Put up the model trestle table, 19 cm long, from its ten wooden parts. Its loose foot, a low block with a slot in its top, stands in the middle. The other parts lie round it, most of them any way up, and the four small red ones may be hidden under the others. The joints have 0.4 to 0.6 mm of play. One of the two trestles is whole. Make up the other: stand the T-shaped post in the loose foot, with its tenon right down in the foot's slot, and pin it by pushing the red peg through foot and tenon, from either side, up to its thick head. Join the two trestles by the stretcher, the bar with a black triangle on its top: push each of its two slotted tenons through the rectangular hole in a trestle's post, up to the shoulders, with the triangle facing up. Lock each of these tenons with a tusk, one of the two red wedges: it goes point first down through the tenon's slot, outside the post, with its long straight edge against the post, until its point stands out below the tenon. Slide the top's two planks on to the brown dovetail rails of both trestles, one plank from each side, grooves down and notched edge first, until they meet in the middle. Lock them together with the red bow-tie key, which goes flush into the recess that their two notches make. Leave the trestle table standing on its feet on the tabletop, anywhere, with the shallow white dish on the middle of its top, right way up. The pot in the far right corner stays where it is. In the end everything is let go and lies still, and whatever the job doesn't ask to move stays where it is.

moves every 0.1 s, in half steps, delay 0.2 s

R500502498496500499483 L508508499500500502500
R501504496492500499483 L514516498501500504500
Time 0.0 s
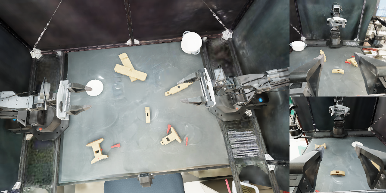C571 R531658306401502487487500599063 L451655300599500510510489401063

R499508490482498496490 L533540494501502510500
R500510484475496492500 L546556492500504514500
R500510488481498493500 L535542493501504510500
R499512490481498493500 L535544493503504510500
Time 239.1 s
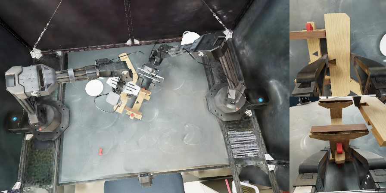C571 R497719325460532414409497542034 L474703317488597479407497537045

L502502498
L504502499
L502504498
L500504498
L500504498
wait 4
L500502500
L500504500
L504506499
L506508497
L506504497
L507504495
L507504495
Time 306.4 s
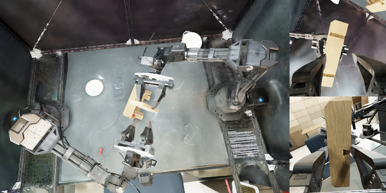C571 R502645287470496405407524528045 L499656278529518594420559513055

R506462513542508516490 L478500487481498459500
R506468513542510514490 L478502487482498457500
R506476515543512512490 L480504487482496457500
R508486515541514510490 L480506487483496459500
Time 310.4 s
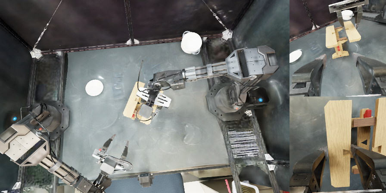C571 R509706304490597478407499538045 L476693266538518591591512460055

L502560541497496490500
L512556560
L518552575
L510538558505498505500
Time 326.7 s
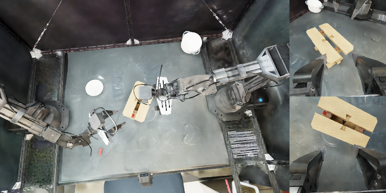C571 R510687304459591506494491599055 L475685288577541548556492417053

R519556497494540501500 L480478556503546505500
R514564498496534499500 L478482559509544507500
R508572497498530498500 L478490559511544512500
R499566504500520498500 L485492546509536507500
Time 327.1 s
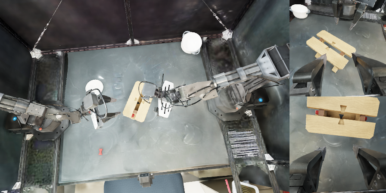C571 R512694304460591511522497598055 L472678299587542526532492406053

R499546504503508496500 L485506534503526510500
R495540507503504496500 L483510534506530517500
R495532507 L482516544513540524500
R495528505 L480518560513542526500
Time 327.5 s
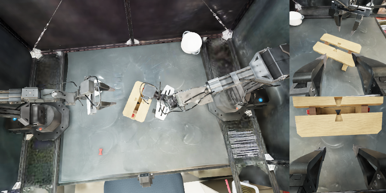C571 R512703304462591515534499594055 L469676307589544510512498401053

R497518508 L485520552505540523500
R501514508 L488518545499540522500
R501512508 L495524536495538520500
R501512506 L502530531493536519500
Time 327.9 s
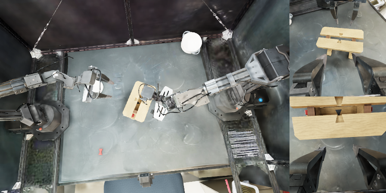C571 R511705304462591515535499594055 L465678316583556493488505401053

R503510506 L514542516492526513500
R503510506 L526552502493518509500
R503508505 L538562491494510503500
R501506504 L544566486496504501500
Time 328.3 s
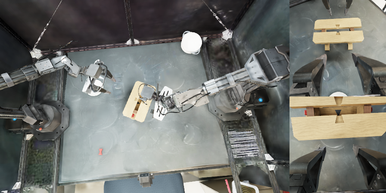C571 R510706304462591515535498594055 L464684321574564477469502405053

L537548483
L531546480494502501500
L527546482494500501500
L525544481494500501500
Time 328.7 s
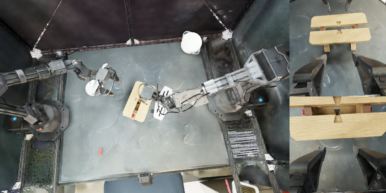C571 R511707305463591516535498594055 L470693321573564476467502406053

L521536481494502501500
L517532482494502501500
L515528482494502501500
L515524482
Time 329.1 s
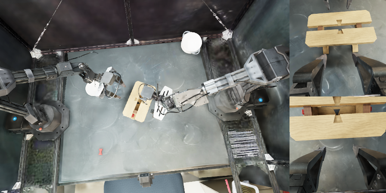C571 R511707305463591516535498594055 L474699320573564475467502406053

L512522484
L512522484
L508518485
L508516485
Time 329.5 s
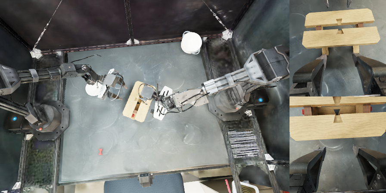C571 R511707305463591516535498594055 L475702319573564475466501406053

L510516485
L510512485
L506508487
L506506489
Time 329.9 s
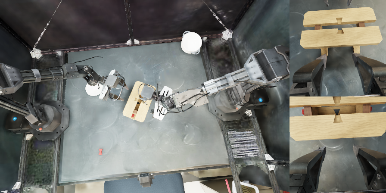C571 R511707305463591516535498594055 L476704319572564475467501406053

L504506488
L504506488
L504506488
L503504490
L503502492
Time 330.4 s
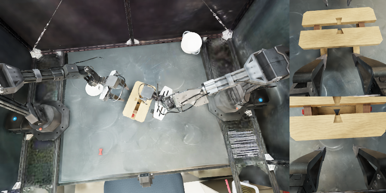C571 R511707305463591516535498594055 L477704318572564475466500406053

hold
hold
hold
hold
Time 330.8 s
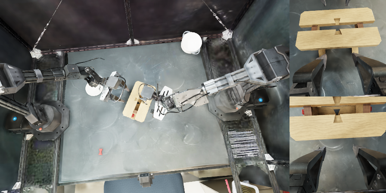C571 R511707305463591516535498594055 L477705317572564473466499406053

R498500500
R496500501 L502498498
R492500501 L506498499
R488500502 L510498497
R483498506 L512496498
R479496505499498504500 L510496499
R477494505 L508496501
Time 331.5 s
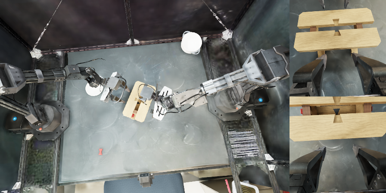C571 R510708305464592516534497594055 L478705316572564473465499406053

R477492505 L506498503
R481492505 L504498503
R481492505 L504498503
R477492505 L503498505
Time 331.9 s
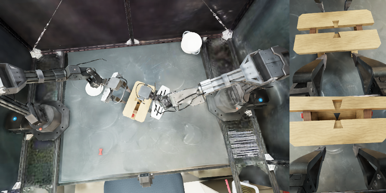C571 R508708306463592516534497594055 L479705316572564473465499406053

R479490505 L503498505
R483492504 L504498503
R483492504 L504498501
R483492504 L504500501
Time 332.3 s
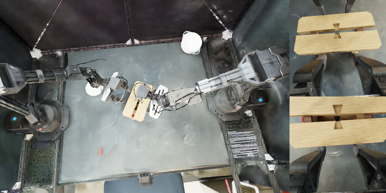C571 R506708307463592516534497594055 L479704316572564473465499406053

R483490504 L504500499
R485490504 L505500497
R486490502 L505500495
R485490504 L505500495
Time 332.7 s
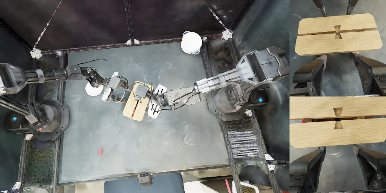C571 R505708307463592516534497594055 L479705317572564473466499406053

R488492502 L505500495
R490492503 L505498495
R490490503 L505500495
R490490503 L505500495
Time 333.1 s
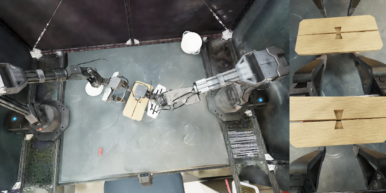C571 R504708307463592516534497594056 L480705317572564474466499406053

R492490503 L503500494
R492492503 L501500494
R495496503 L503500494
R494494503 L501498494
R494494503 L501500496
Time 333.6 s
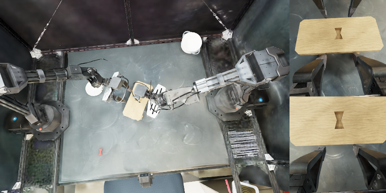C571 R504708307463592516534498594056 L480705317572564474467499406053

R496496501 L501498494
R495496503 L503498496
R502498498 L496498499
R507498493 L492500503
R515492492 L483492506
R522484489 L473486508
R529466494496500499500 L468470510500494498472
R533452498494502497500 L462460509500488498472
R526436514487504494472 L464452497497478495484
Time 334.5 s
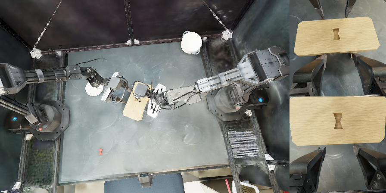C571 R504705307461591516534498594056 L479703316572564472464499407048

R516422528479504493473 L466450485495470491500
R506420543469504492484 L468456469493464489500
R502428547465504491500 L471462460492464487500
R502450533471504492500 L478474471493472491500
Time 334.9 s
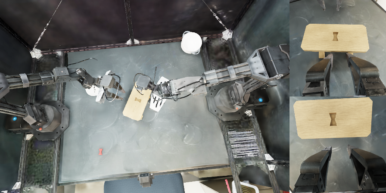C571 R507694311465593509534504594030 L475694314578560480477498403027

R500460530467500493500 L474476468487470492500
R498468528461494493500 L471472462483464490500
R497484538457492492500 L468468451479462489500
R495494538455492492500 L467470445475464489500
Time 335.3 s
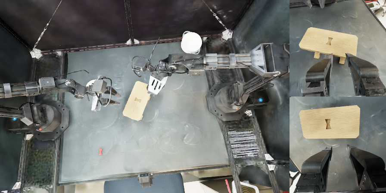C571 R506684319468594492534520592029 L472687306584553492495493400027

R496506530452490493500 L467476449473468492500
R496512526452488497500 L466482451471468494500
R497520522452488499500 L468492451468470500500
R495524520451490501500 L470502451465470505500
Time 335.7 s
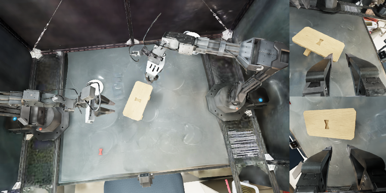C571 R506683327473590467530541586029 L468679295589545501513476404027

R494530517453492504500 L471510449464472509500
R494532515453492506500 L473510450466472509500
R496534514453494508500 L476502454468474512500
R496534514452494510500 L478490457470474512500
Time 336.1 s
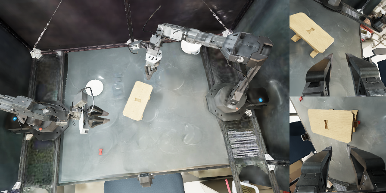C571 R505688334474578443524562575029 L463678284588547506530455416027

R494536513452498512500 L479486459470472514500
R494538513452498513500 L479484461472472516500
R495534509458500514500 L481490463475472521500
R495528507462502513500 L483496465479472523500
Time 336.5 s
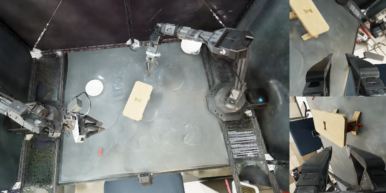C571 R504696339472560425518580557029 L458676275583555508545441433027

R496516499472500510500 L484504468482470528500
R497506495479500507500 L486508468484470530500
R497496492487498506500 L488510470488470531500
R497492490492498503500 L490512472490470531500
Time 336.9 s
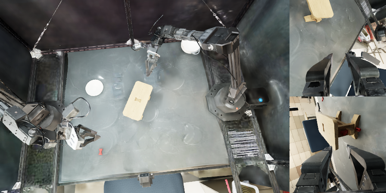C571 R504702342469544416514590541029 L455675267572568511564440452027

R499490490494498503500 L490512472492468531500
R500488488495498503500 L489516474493468533500
R499490490 L491516475493468533500
R500488488 L491516477495470534500
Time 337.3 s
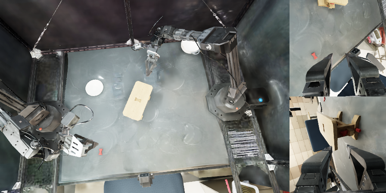C571 R503702342468541415513591539029 L452677260555582516582451470027

R499490490 L489516478497470534500
R501492492 L491516481497468534500
R501496492 L490516483499468534500
R501498494 L490520483499468536500
